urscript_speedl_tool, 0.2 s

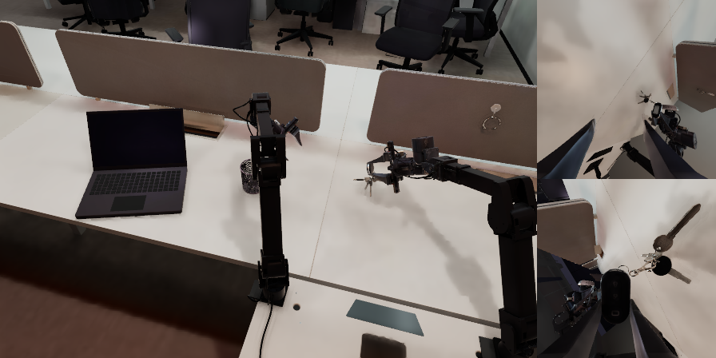R 345 805 921, -74 47 47, 19 83 -53, 35. L 83 773 973, 62 78 11, 69 -60 41, 62. Camera 939, 0 68 73, 100 0 0

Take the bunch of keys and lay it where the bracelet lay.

speedl(in_tool([-0.020, -0.037, 0.016, 0.43, -0.29, 0.22]), a=5) # right
rq_move(255) # right
speedl(in_tool([-0.057, 0.100, 0.066, -0.33, -0.27, -0.05]), a=5) # left
rq_move(73) # left
